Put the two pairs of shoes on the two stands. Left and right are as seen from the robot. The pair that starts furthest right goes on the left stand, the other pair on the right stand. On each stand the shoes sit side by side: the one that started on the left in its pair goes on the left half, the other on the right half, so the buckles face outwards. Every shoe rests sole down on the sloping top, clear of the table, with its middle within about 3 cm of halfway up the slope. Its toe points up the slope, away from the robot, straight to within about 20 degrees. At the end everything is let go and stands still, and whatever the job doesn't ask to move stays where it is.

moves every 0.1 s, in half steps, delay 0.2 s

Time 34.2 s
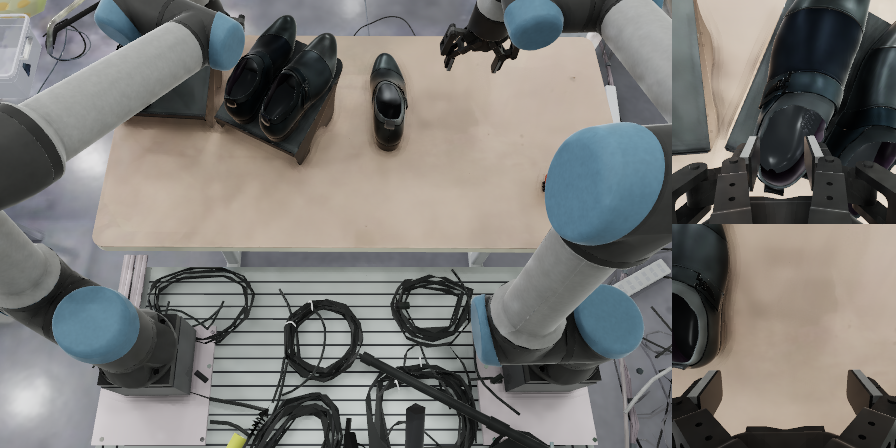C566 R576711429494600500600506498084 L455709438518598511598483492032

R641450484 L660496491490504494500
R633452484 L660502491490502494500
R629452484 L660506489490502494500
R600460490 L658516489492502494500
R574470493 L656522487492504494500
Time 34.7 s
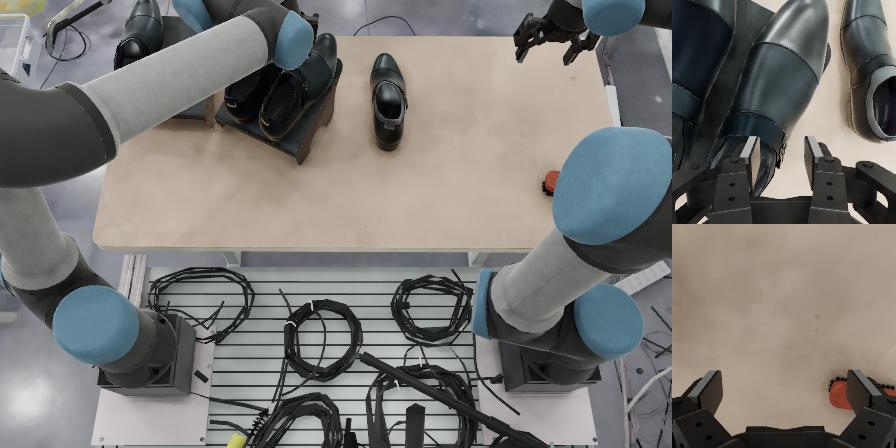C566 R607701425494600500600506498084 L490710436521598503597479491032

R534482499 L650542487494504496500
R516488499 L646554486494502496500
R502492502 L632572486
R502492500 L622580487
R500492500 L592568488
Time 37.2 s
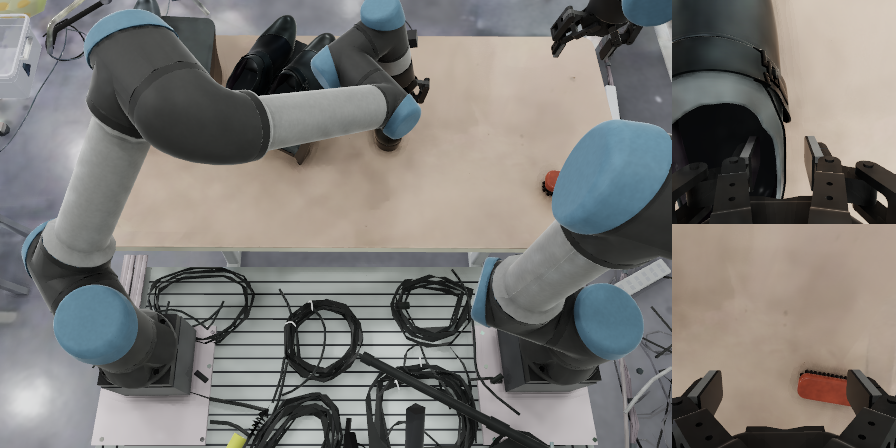C566 R616698424494600500600506499084 L541751432524597498596475490031

L498506498498500500484
L498506498500500500494
L498506498500500500494
L498504498500500500494
L498504498
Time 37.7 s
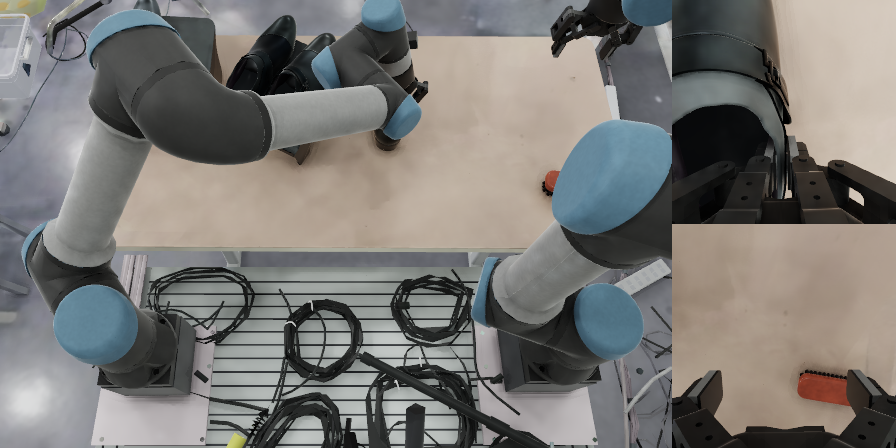C566 R616698424494600500600506499084 L542752433524597498596476490006

L498504496
L498504496
L498504498
L498504498
L498504496
L498504496
L498504498
L490482498
L484460499
L472414499
L464384502
L458356504
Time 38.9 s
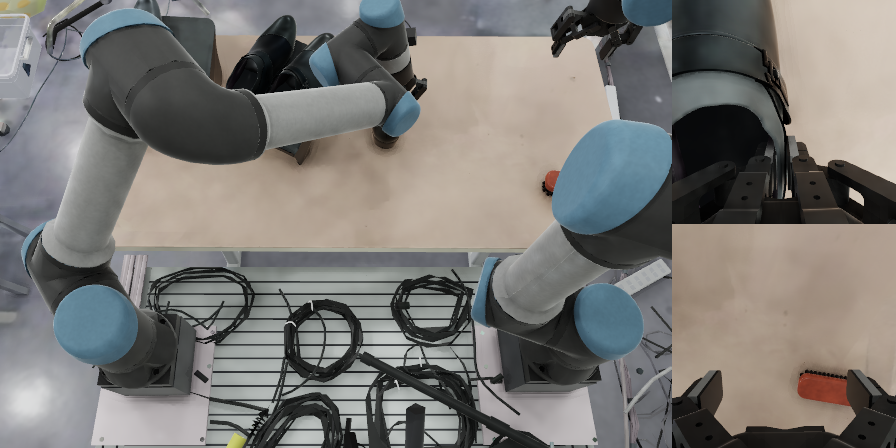C566 R616698424494600500600506499084 L539746432524597498597476490006

L458350506
L452348506
L444350506502502498494
L424362509506502498494
L408372512508502498494
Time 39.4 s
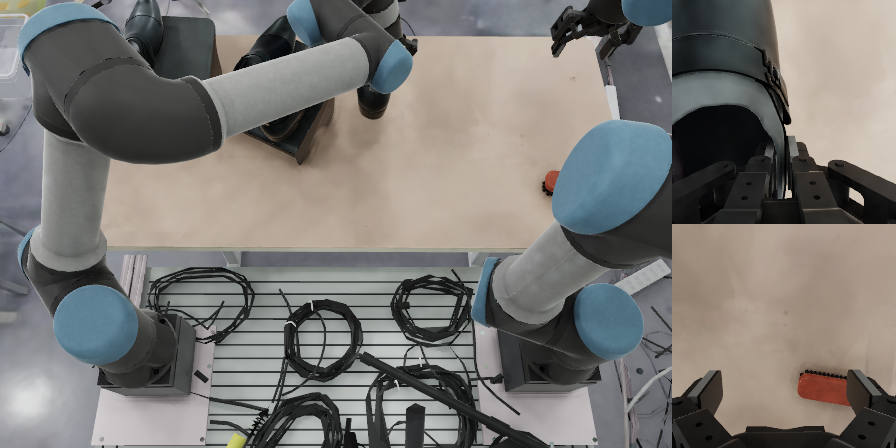C566 R616698424494600500600506499084 L529715434523597498597477490006

L385396517510502498494
L373414518510502498494
L357442520510502500494
L353458520512502499494
L347478523512502499494
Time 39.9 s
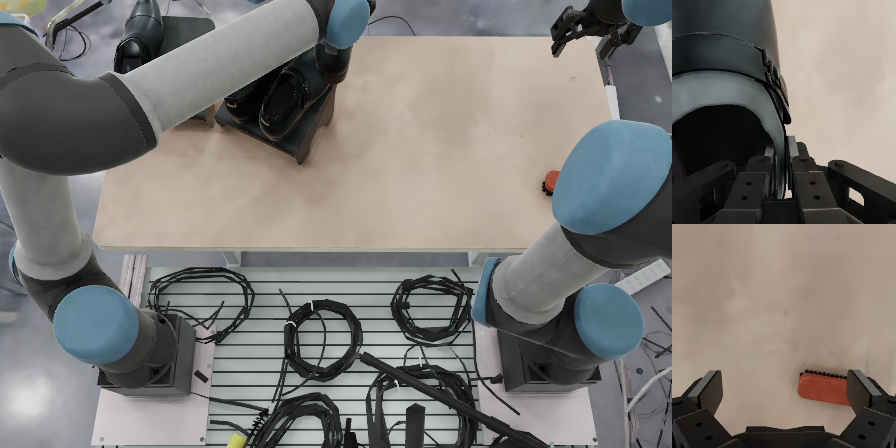C566 R616698424494600500600506499084 L504693437524597504596476487006

L347484523514504499494
L347490523514504499494
L349490523514504499494
L349500521512502499494
L349508519512502499494
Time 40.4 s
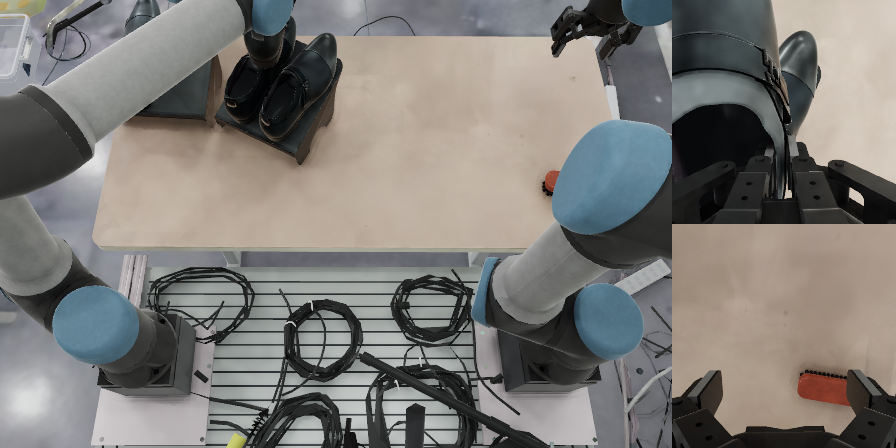C566 R616698424494600500600506499084 L470691442525596512596478482006

L354532512512502499494
L362548510510502498494
L384580503508502498494
L400598496506502498494
L422616491
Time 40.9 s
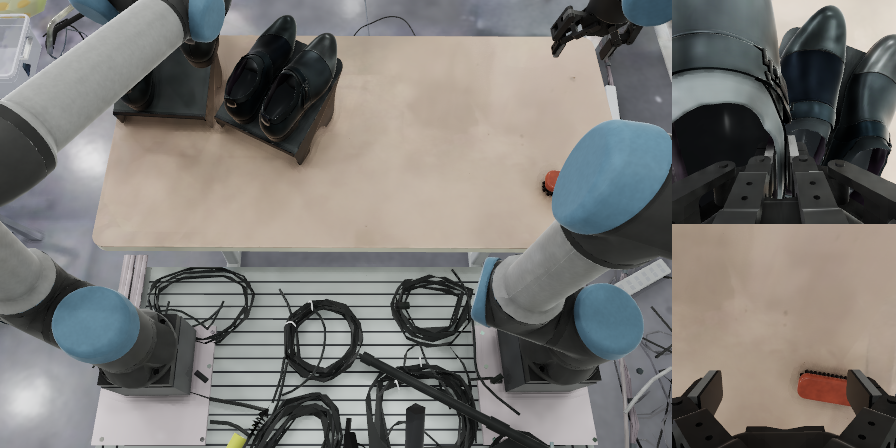C566 R616698424494600500600506499084 L437700446525595520596479479006

L431618489
L454594492
L466570491
L486532497
L494514496
